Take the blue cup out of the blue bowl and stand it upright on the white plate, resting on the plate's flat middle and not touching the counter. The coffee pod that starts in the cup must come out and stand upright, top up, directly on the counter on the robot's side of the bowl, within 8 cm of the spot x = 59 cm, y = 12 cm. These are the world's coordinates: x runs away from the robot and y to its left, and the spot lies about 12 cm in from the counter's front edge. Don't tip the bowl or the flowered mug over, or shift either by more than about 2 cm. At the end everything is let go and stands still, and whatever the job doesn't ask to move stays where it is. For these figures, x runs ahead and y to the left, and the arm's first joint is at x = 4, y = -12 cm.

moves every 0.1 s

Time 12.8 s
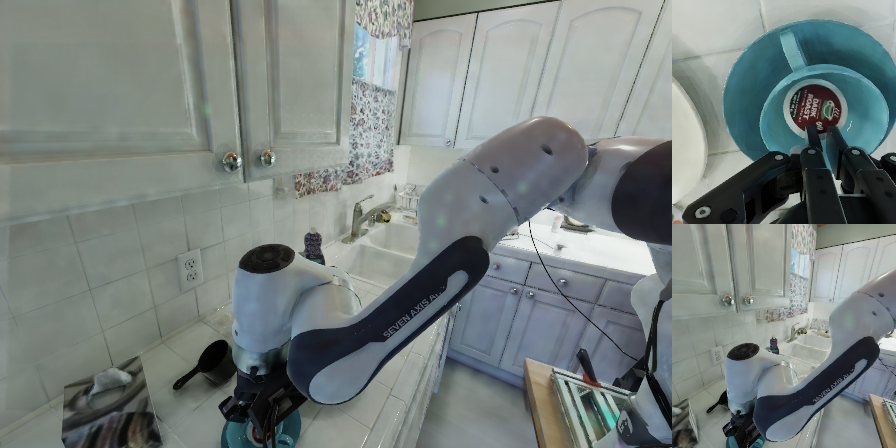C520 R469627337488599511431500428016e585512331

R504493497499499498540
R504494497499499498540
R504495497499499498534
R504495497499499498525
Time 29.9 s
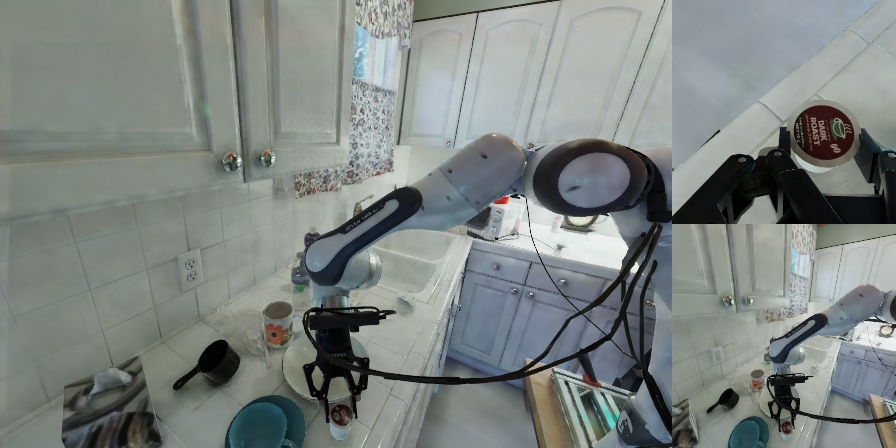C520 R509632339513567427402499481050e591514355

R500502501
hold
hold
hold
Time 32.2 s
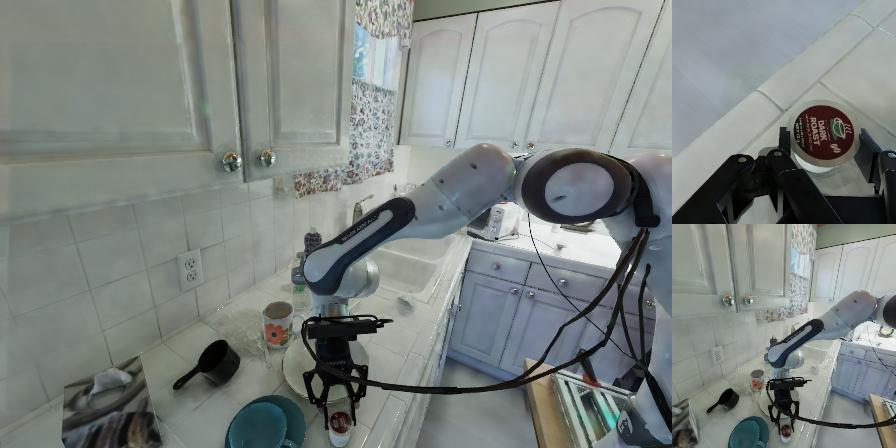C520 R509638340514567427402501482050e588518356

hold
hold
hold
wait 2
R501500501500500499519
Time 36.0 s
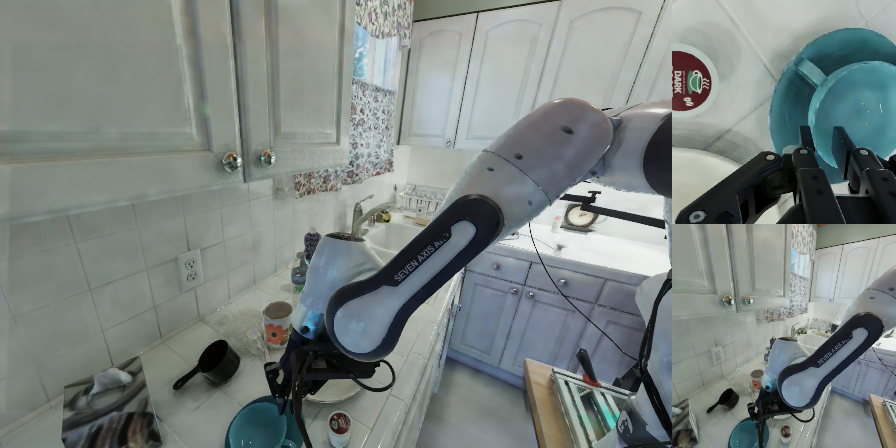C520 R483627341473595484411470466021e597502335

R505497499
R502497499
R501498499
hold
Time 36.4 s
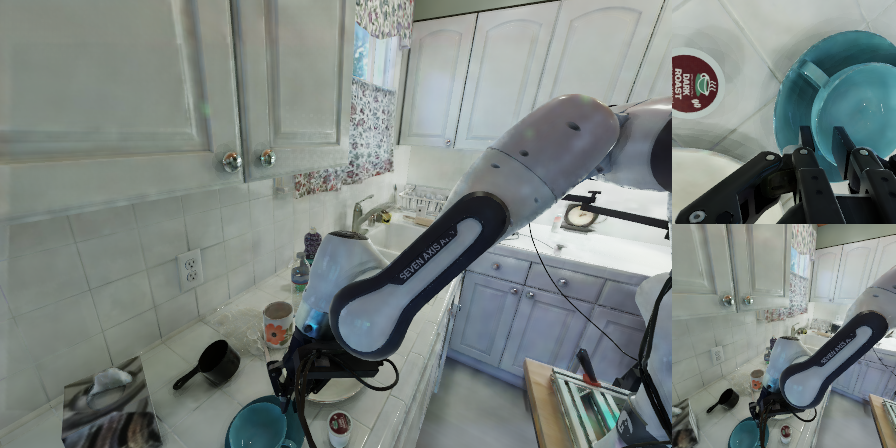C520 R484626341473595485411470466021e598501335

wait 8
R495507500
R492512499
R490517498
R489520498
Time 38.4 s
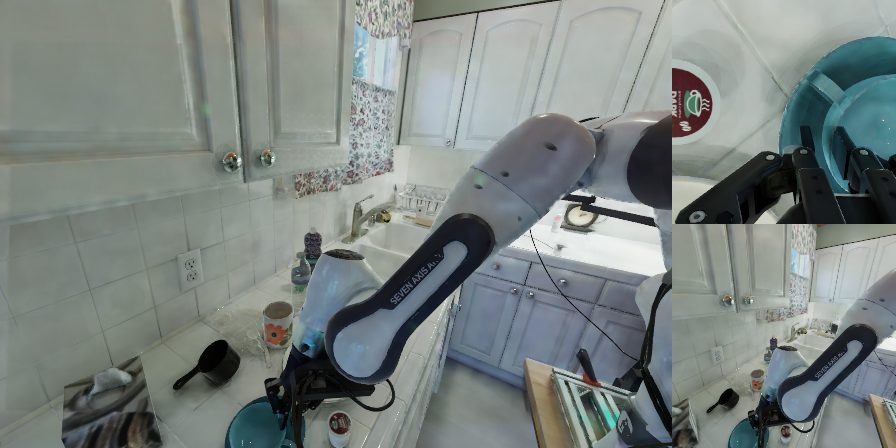C520 R483634339474595485411470466021e593505335

R491505500
R491503500
R491503500
R491503500
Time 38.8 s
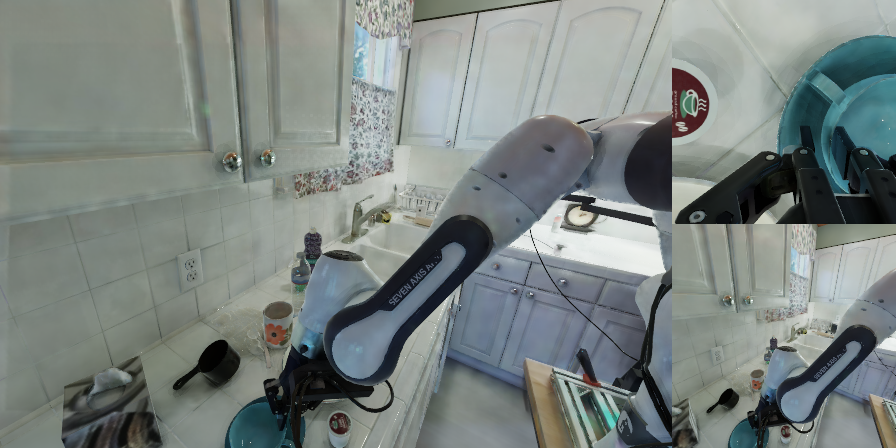C520 R482635339474595485411470466021e592506335

R493503500
R495503500
R497502500
hold
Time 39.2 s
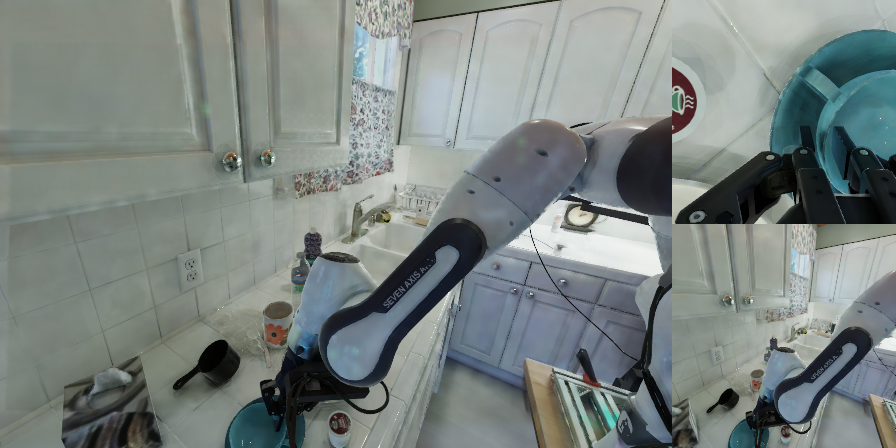C520 R481636339474595485411470466021e591507336

hold
hold
hold
hold
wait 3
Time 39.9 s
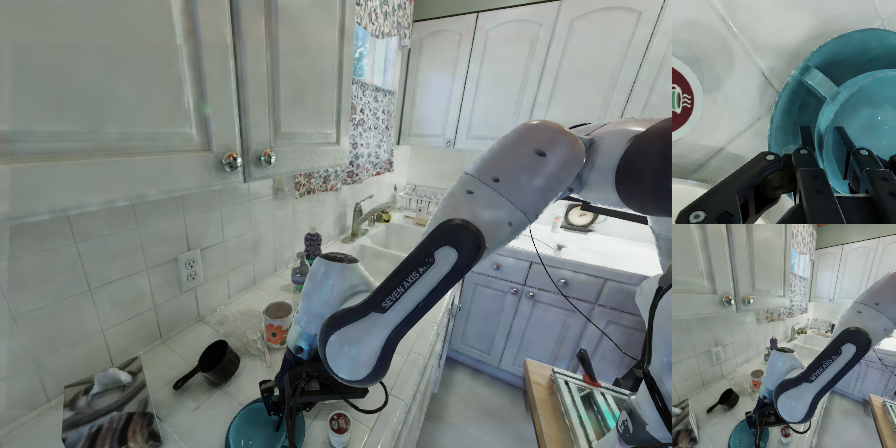C520 R480636339473595484411470466021e591507336

hold
hold
R501499500500500500480
R501499500500500500480
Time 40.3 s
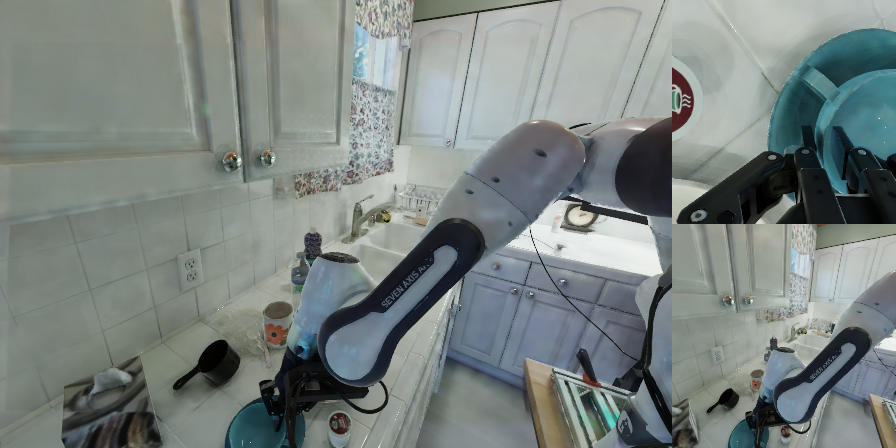C520 R480636339473595484411469466019e591507336

R502499500500500500482
R502500500500500500491
R502499500
R502498500
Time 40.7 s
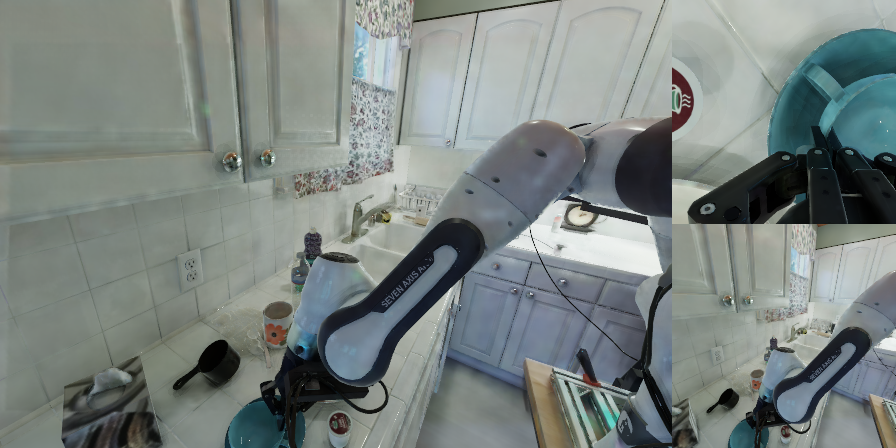C520 R480636339473595484411469466004e591507335

R502488500501500499500
R503478500
R505458503505500497496
R510442508508500494496
R510451508508500494496
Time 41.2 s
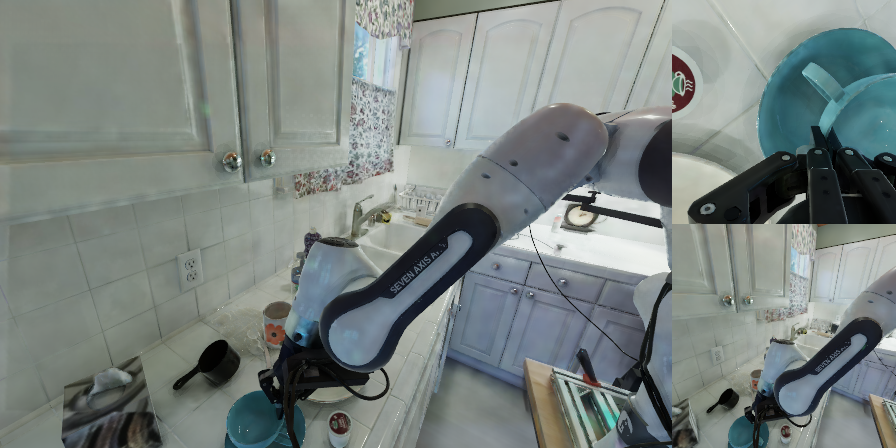C520 R480626340474596487411471464004e595503333

R509466506505501496496
R508485505503502497496
R508499506503502497496
R508504506503501496497
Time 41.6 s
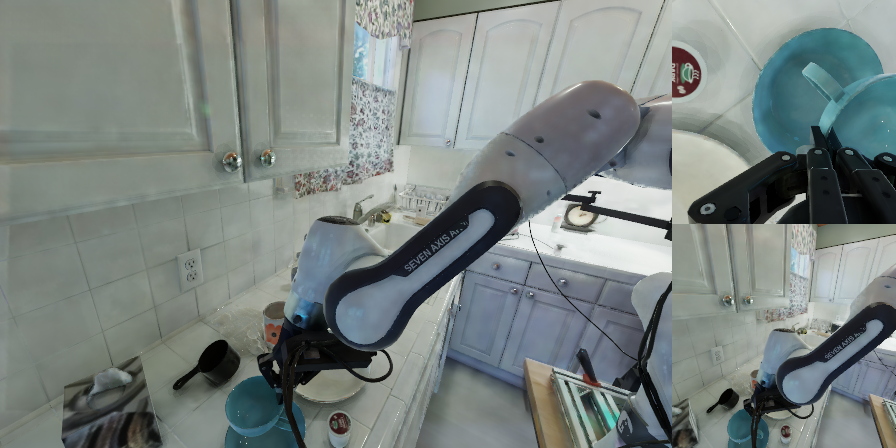C520 R481619340475596489411473464004e599500332

R507504505503501497497
R505502503502501498497
R503500502
hold
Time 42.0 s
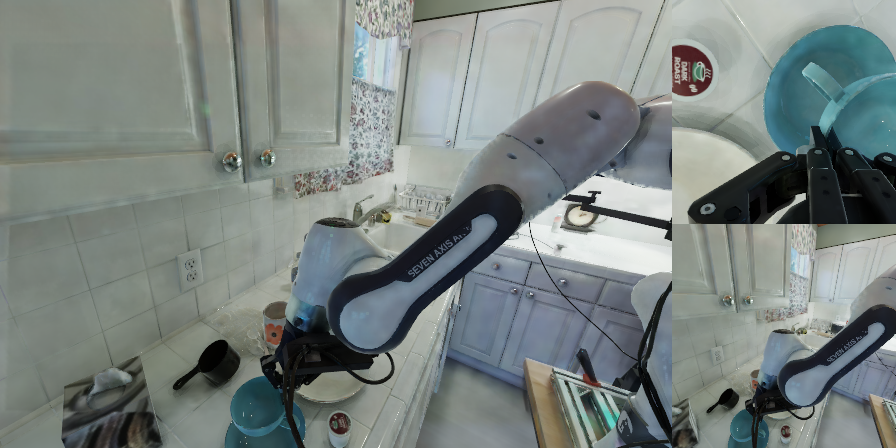C520 R482621341477597491410475464004e599500332

hold
hold
hold
hold
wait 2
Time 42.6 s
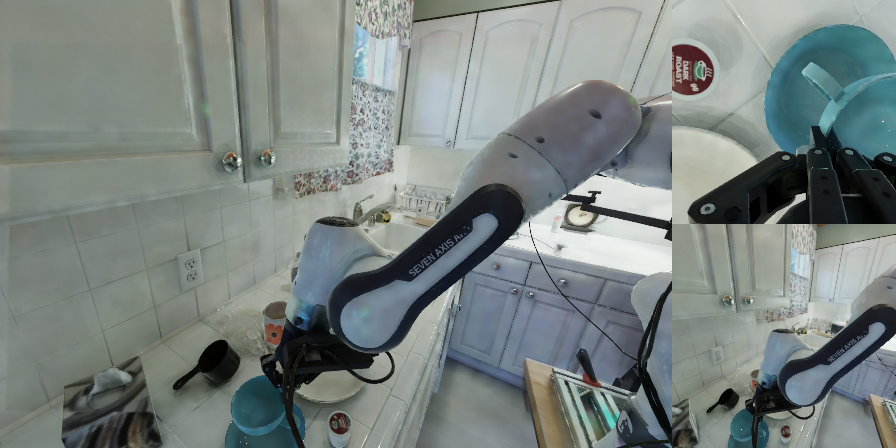C520 R482620341477597491410476464004e599500332

hold
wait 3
R508501512
R516501525
R524501536500500499497
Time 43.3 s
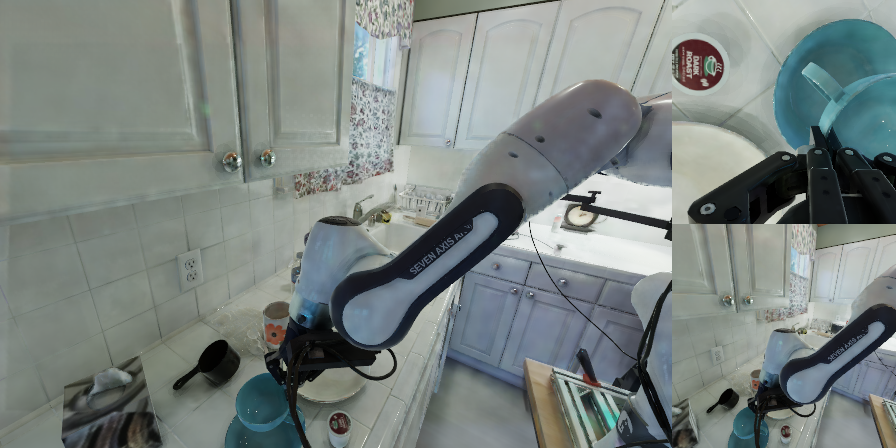C520 R484620343478597492410476464004e599499332

R520499530
R521498531
R522498530
R525499534
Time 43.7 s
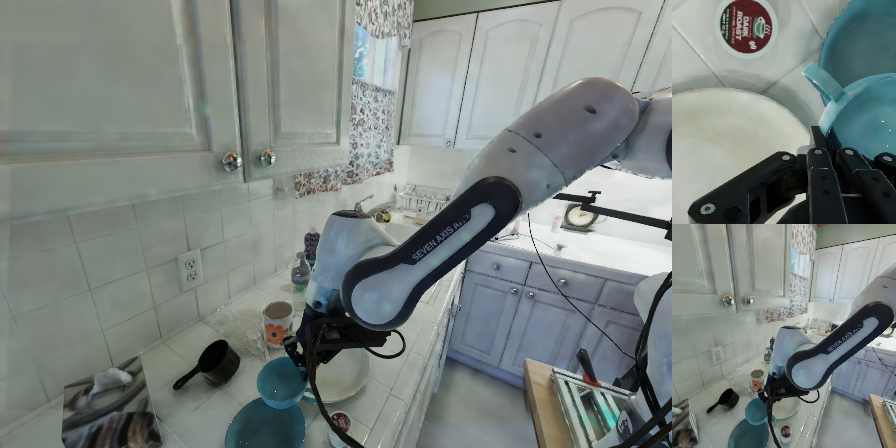C520 R491621355479598493409478465004e603497335

R519499526
R520498528498499501497
R520498529
R523499533498498501497
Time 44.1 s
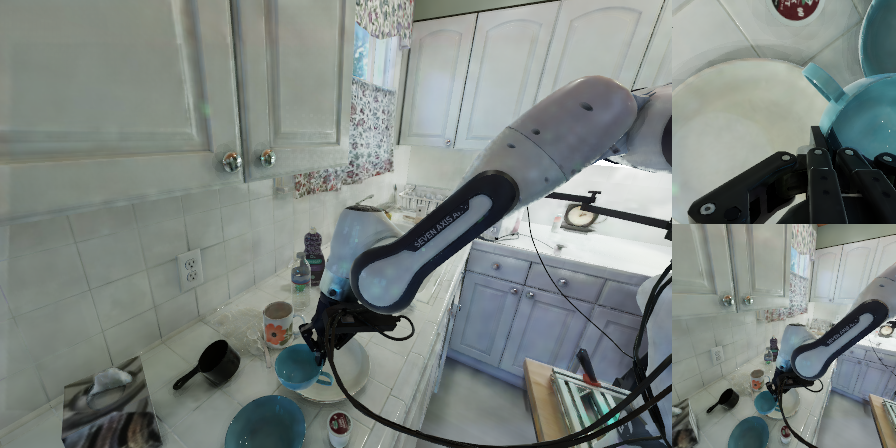C520 R498621364480598493409479464004e606496337

R518499525
R519499527
R520500528498499501497
R523500533
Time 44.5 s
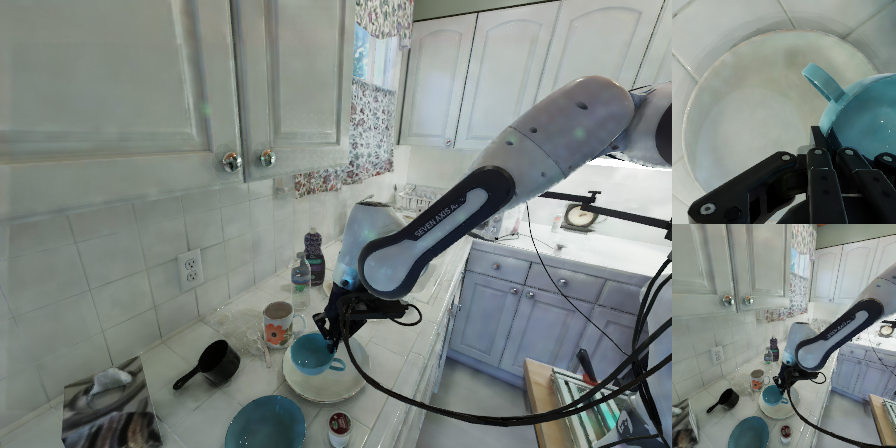C520 R504621374481598493409480464004e608494339

R518500526
R514509521
R509516514
R507521512
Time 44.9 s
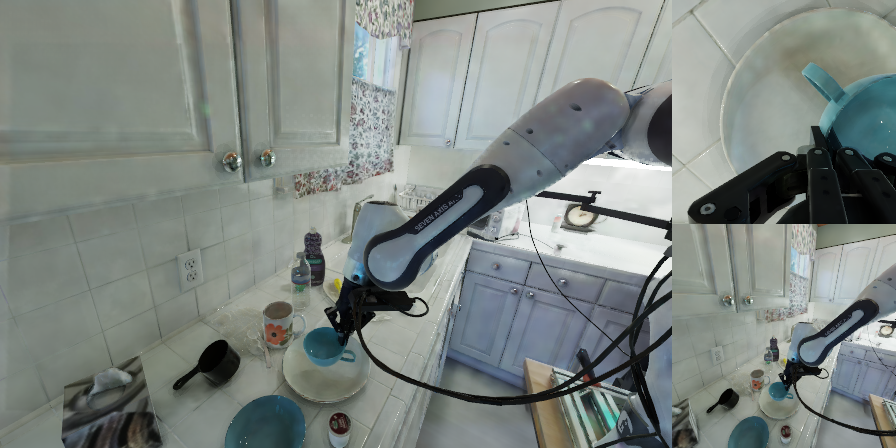C520 R510623380482598492409480464004e610494341

R504523513499499502497
R500522514
R496518511
R493516508
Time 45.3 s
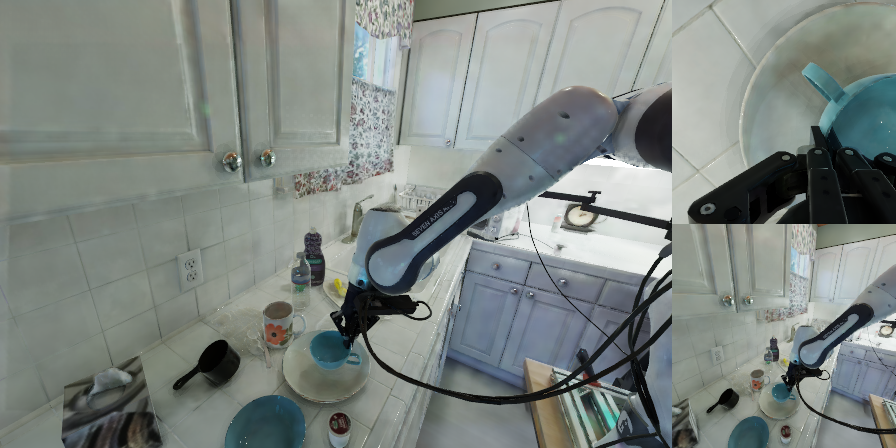C520 R513628383483598492409481464004e608495343

R491515505
R490516504500500503497
R490516504
R490515504500500503497
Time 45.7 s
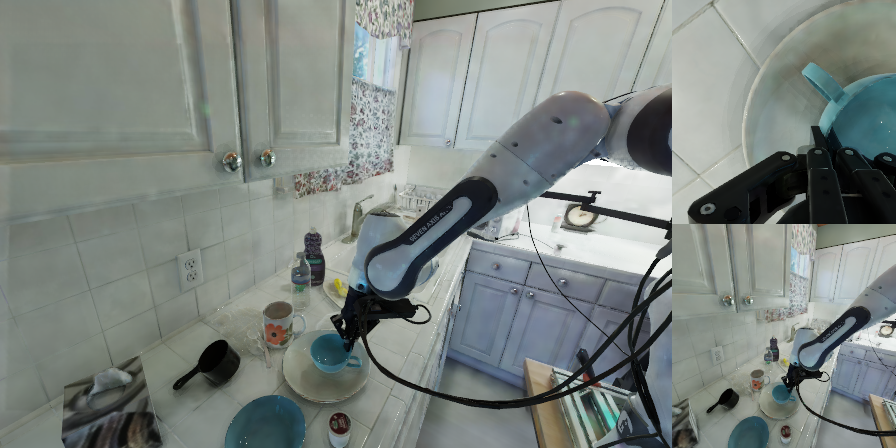C520 R514631383483598492409481464004e607496343

R490515503500500503497
R489514503500499503497
R489512503500499504497
R489510503500500504497
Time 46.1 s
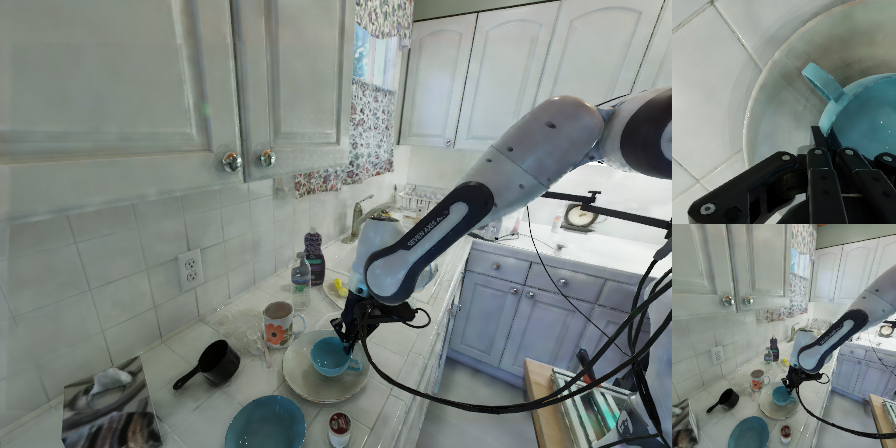C520 R514633383483598493409482464004e606497344

R489508503499500504497
R490506503499500503497
R490506504500500503497
R490505504500500503497
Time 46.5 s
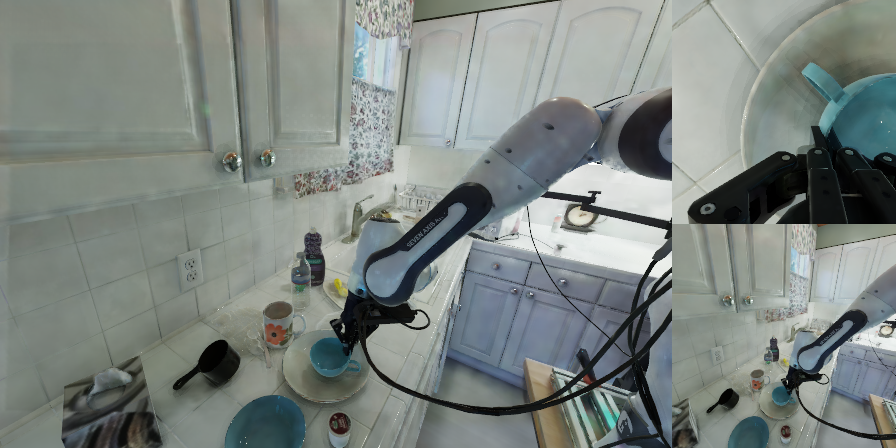C520 R513633383482598493409481464004e605497344

R491505504
R493504503
R494502503
R495501502
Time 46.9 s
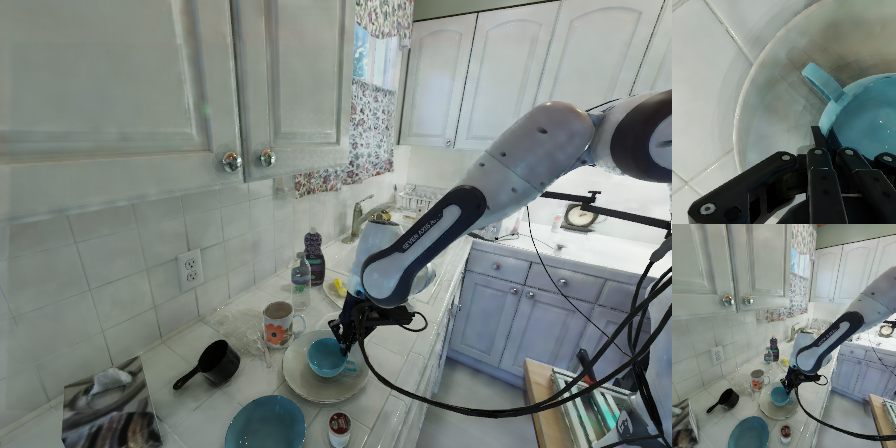C520 R511635384480598492409479464004e604498345

R497500500
hold
hold
hold
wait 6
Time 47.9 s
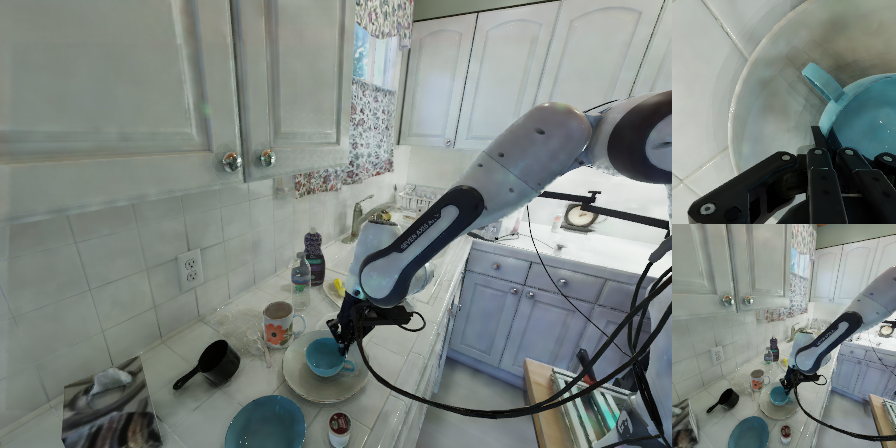C520 R511635384480598492409479464004e604499345

R502500499500500500522
R502499499500500500522
R504488500500500500521
R507476501500500500512
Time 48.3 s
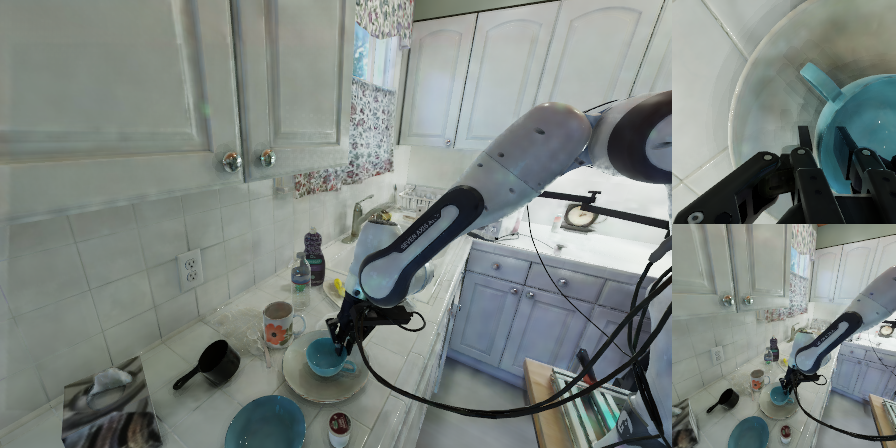C520 R510634384480598493409479464025e605498345

R513456500500500500522
R520438499499500499519
R537432488500500499540
R551433476501500498540
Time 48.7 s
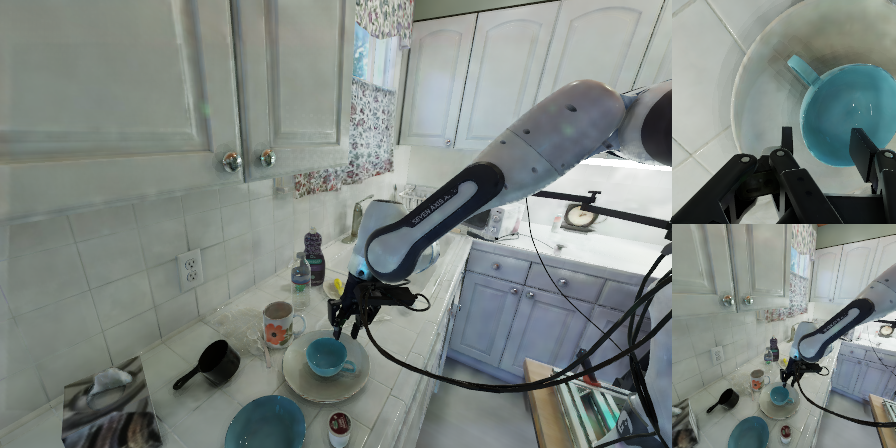C520 R512620384479597491410477464051e612493342

R547454476501500498540
R538473481501500498533
R526488490501500498525
R518497497501501498516
